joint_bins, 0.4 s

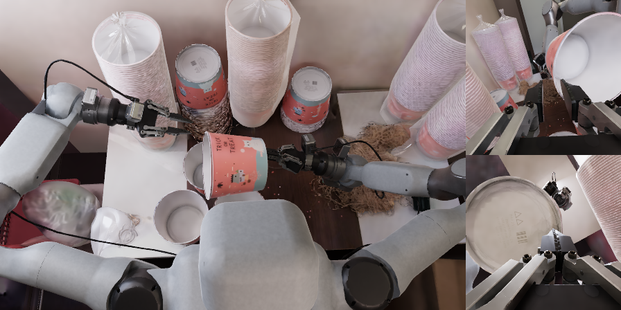R joints -153 -30 72 104 122 33 -72, 352 -43 342, 8 93 35, 85 12 -51, 3. L joints 128 22 -87 -92 -85 -19 78, 397 131 419, -16 -96 -22, -97 20 -16, 22. Camera -45 26 1333, 37 0 -93, -4 -100 -1

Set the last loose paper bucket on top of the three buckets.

125 130 132 128 126 126 129 0 127 125 129 121 129 129 120 57
